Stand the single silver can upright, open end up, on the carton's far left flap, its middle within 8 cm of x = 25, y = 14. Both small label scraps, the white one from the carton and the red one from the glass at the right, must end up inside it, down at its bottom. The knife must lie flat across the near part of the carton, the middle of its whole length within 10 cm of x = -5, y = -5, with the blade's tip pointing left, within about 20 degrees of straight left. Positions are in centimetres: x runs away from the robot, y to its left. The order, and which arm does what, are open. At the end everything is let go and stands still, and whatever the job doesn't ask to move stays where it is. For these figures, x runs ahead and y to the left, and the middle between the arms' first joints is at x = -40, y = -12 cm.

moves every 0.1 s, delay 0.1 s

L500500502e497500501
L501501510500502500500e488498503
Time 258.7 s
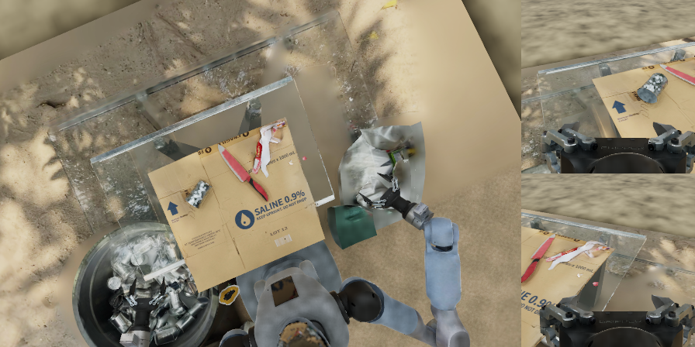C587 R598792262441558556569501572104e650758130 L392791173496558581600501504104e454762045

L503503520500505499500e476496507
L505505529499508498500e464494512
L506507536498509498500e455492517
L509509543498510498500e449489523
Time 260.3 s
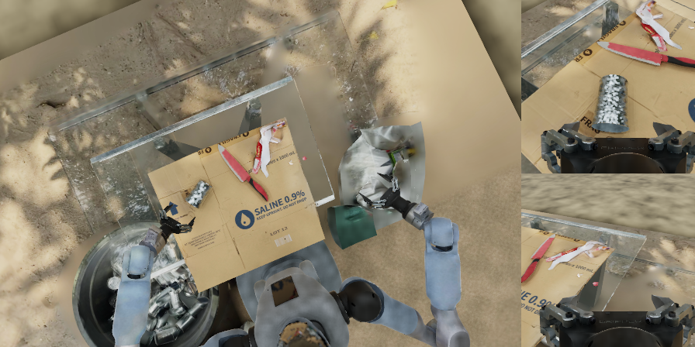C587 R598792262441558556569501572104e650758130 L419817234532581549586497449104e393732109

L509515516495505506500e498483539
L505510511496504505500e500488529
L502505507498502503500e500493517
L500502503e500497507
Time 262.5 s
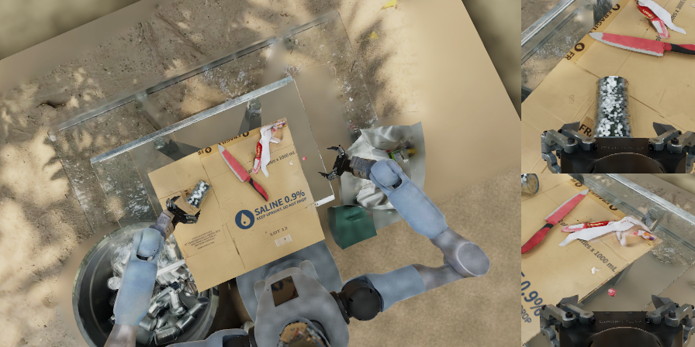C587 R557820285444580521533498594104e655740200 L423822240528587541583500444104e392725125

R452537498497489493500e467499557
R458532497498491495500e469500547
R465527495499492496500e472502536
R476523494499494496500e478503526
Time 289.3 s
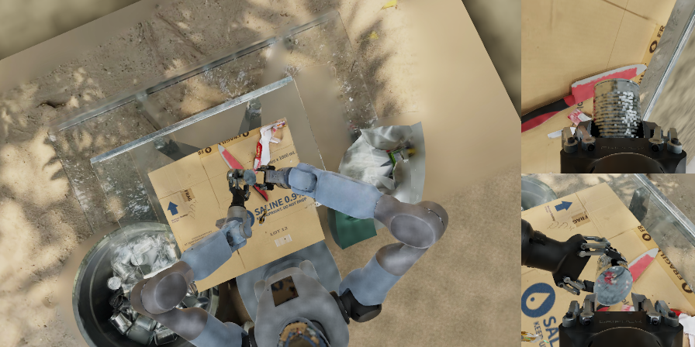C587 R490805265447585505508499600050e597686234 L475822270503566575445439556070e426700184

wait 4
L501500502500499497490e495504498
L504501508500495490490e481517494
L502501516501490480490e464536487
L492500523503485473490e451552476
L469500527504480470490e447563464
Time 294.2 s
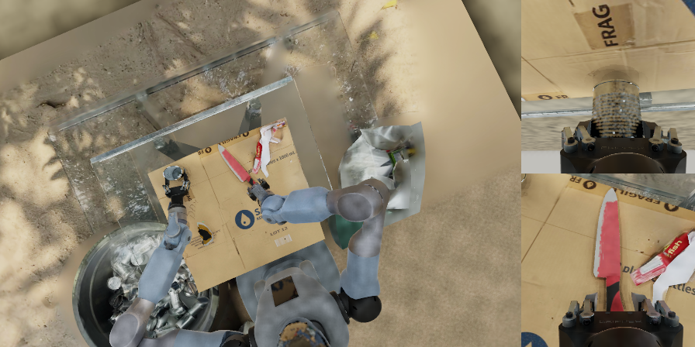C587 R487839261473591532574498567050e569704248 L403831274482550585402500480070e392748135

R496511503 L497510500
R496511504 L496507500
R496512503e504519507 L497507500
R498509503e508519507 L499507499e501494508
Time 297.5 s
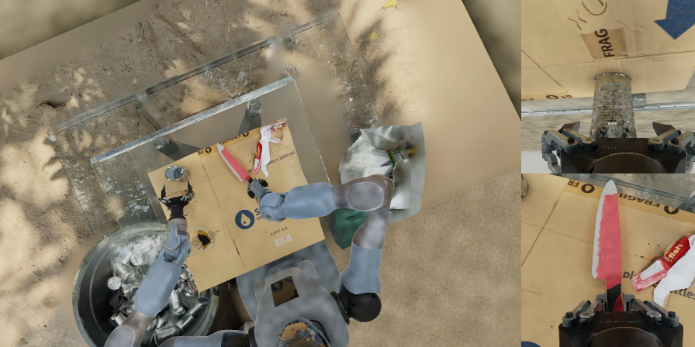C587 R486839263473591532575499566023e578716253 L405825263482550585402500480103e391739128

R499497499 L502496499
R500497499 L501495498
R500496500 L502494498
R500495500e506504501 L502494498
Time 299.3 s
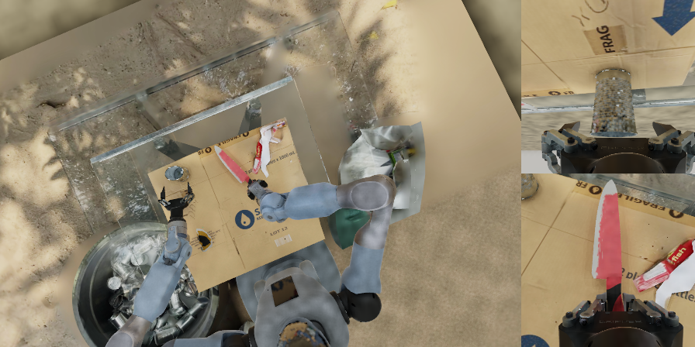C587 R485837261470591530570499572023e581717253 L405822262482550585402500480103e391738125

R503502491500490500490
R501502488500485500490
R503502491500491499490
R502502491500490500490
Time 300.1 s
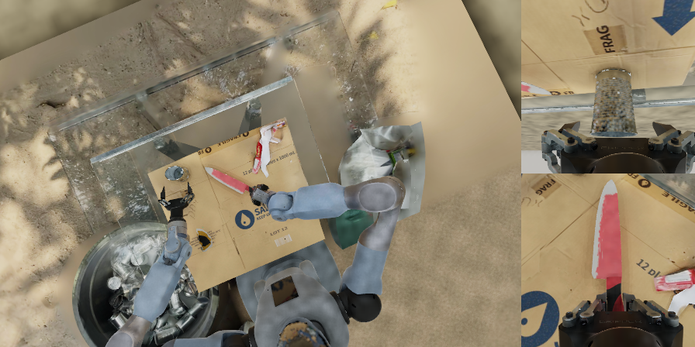C587 R485837252462590519542499591023e586714251 L405822262482550585402500480103e391738125

R503503491499490499490
R502502492500490500490
R501502489500485500490e495488497
R503502492500490499490e492486497
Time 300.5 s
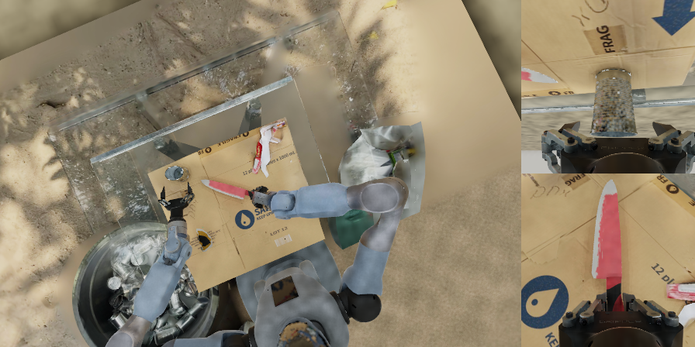C587 R486838247459590511524500597023e587713251 L405822262482550585402500480103e391738125

R502501494501490499490
R501501489500485500490
R502502492500490500490
R502502494500491500490e491490497
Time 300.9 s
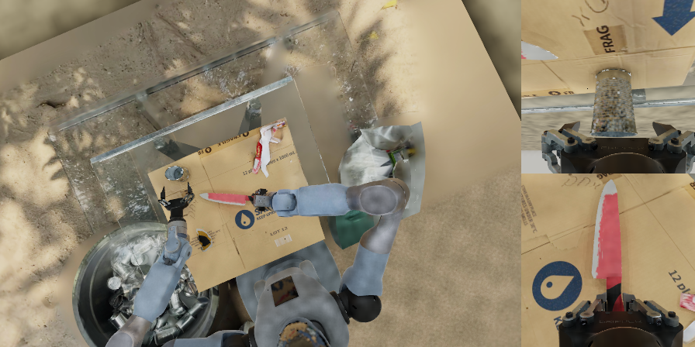C587 R486838243458590503507500600023e585709250 L405822262482550585402500480103e391738125

R501502488500486500490e488488497
R502502493501490499490
R502502494500490499490
R501503489500485500490
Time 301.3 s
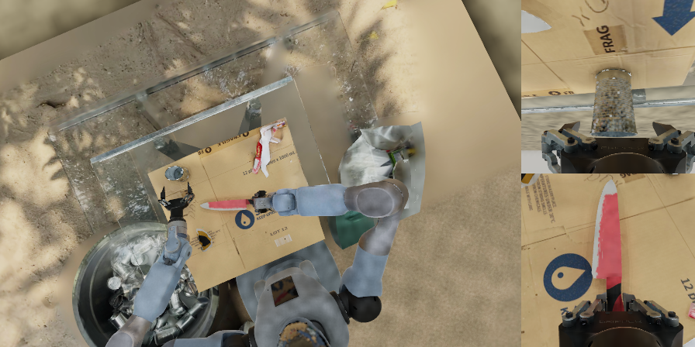C587 R486838239458591496491500600023e583706249 L405822262482550585402500480103e391738125

R500502494501490500490
R501506495500493499490
R501510494500491500490
R502509496500494500490
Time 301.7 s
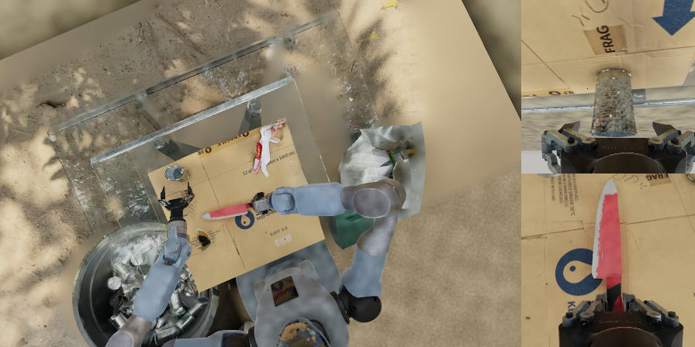C587 R486839236458590490475499597023e581706249 L405822262482550585402500480103e391738125

R503511498
R501513499
R501513499
R501510500
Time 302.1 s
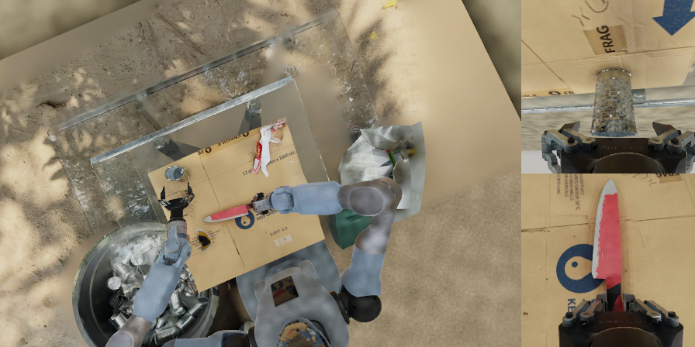C587 R486843235459590489472499596023e579708250 L405822262482550585402500480103e391738125

R501507500
R501507500
R501505500500500499523
R501503500500500499523
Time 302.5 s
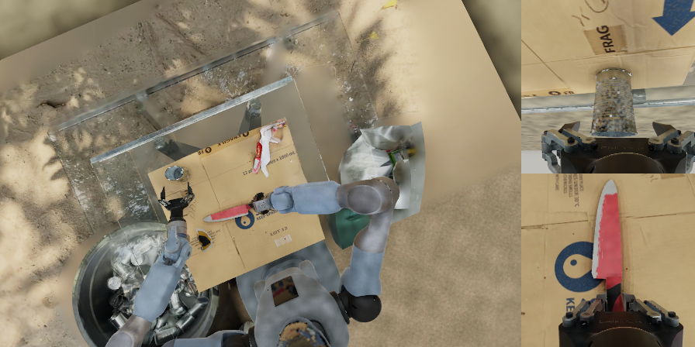C587 R486845235459590489472499596024e578709250 L405822262482550585402500480103e391738125

R501502500500500500520
R501502500500500500506
R501502500
R502502499
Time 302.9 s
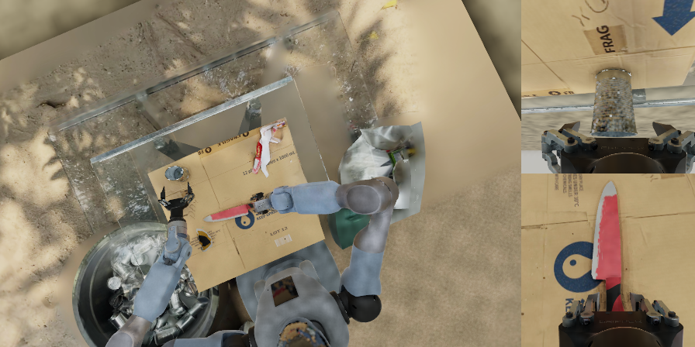C587 R486845235459590489472499596045e578709250 L405822262482550585402500480103e391738125

R501502499
R501496500
R501490500
R500485500
R499484500
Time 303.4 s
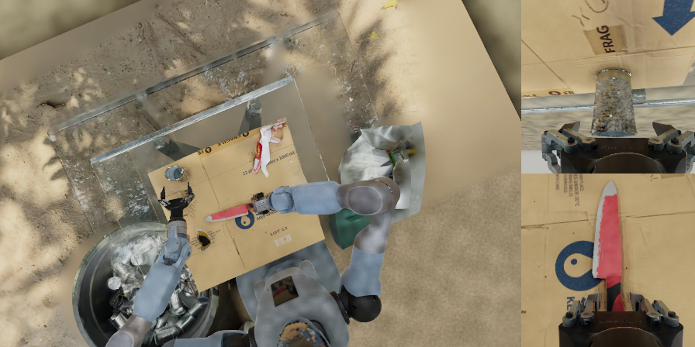C587 R487844235459591489472499596045e578708250 L405822262482550585402500480103e391738125

R499484499
R500485500
R501485500500500500506
R501484500500500500506
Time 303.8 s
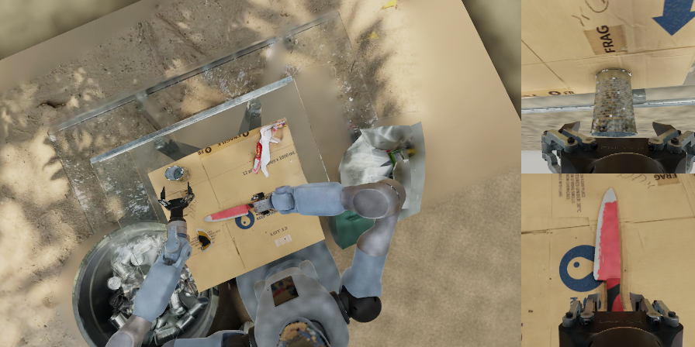C587 R487839235460591489472499596045e581704248 L405822262482550585402500480103e391738125

R500484500500500501507
R500484500
R501485500500500500505e504487493
R501484500e503487493
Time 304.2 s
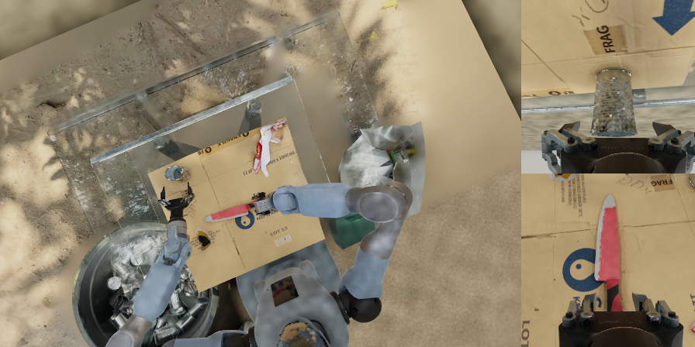C587 R488833235459591489472499596053e583701246 L405822262482550585402500480103e391738125

R501491500
R501497500
R501499500
hold
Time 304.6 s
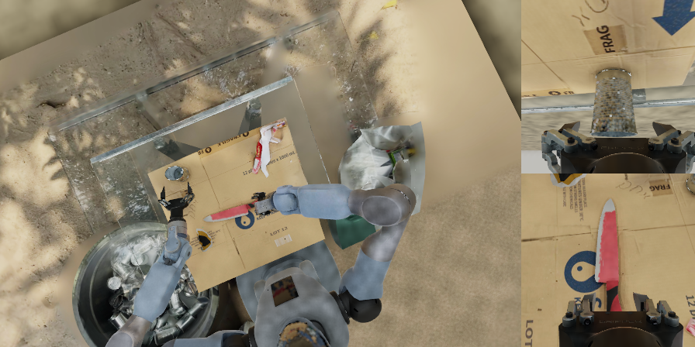C587 R488830236459591489472499596055e584698245 L405822262482550585402500480103e391738125

hold
hold
hold
hold
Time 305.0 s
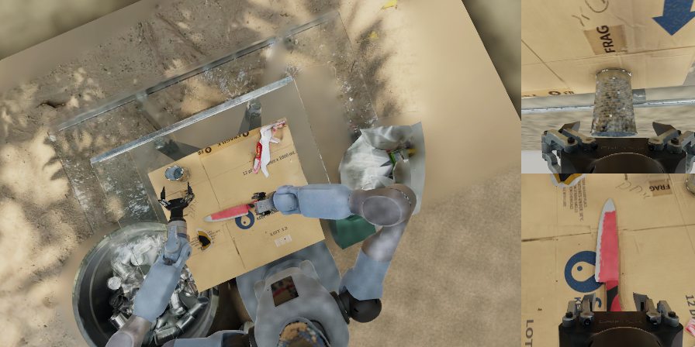C587 R488830236459591489472499596055e584698245 L405822262482550585402500480103e391738125

hold
hold
hold
hold
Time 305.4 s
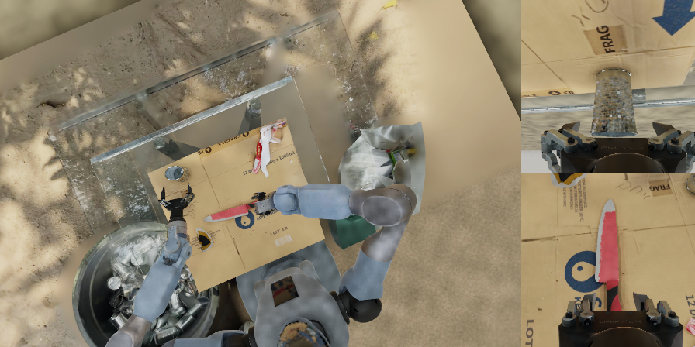C587 R488830236459591489472499596055e584698245 L405822262482550585402500480103e391738125

hold
hold
hold
hold
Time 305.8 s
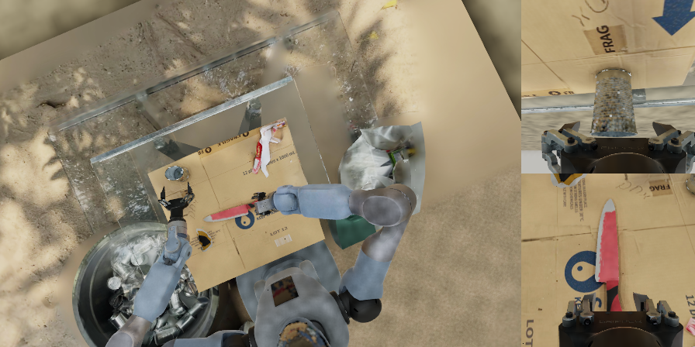C587 R488830236459591489472499596055e584698245 L405822262482550585402500480103e391738125

done
